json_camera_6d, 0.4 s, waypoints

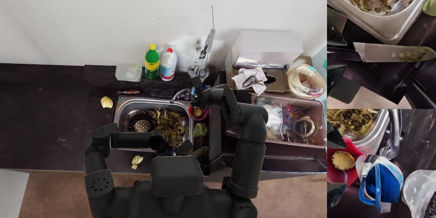R 215 -38 1272, 6 5 100, 94 -33 -4, 62. L 86 317 1233, 26 40 88, 48 74 -48, 36. Camera 1329, 1 -37 -93
{"right": {"position": [0.215, -0.038, 1.272], "rotation": [-0.328, -0.942, 0.073, 0.943, -0.331, -0.043], "gripper": 0.062}, "left": {"position": [0.086, 0.317, 1.233], "rotation": [0.837, -0.547, -0.002, 0.480, 0.736, -0.478], "gripper": 0.036}}

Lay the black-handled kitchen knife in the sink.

{"right": {"position": [0.215, -0.038, 1.272], "rotation": [-0.328, -0.942, 0.073, 0.943, -0.331, -0.043], "gripper": 0.062}, "left": {"position": [0.091, 0.343, 1.275], "rotation": [0.904, -0.411, 0.115, 0.425, 0.844, -0.326], "gripper": 0.035}}
